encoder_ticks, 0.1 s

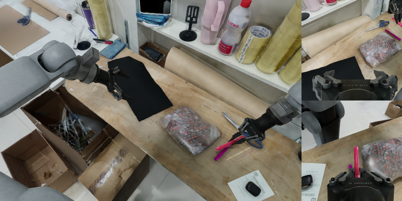R joints -132 -43 82 80 54 25 -85, 420 -201 111, -36 50 -78, 77 64 5, 13. L joints 94 18 -58 -102 -70 29 47, 500 232 207, 37 -61 -70, -89 -45 -8, 101. Camera 69 28 820, 53 15 -83, 28 -96 0
543,1557,2982,2956,2667,2328,1082,13,3118,2249,1389,883,1250,2374,2586,101

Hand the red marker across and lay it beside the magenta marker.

548,1543,2912,2930,2674,2418,1051,0,3106,2258,1405,884,1243,2367,2582,102
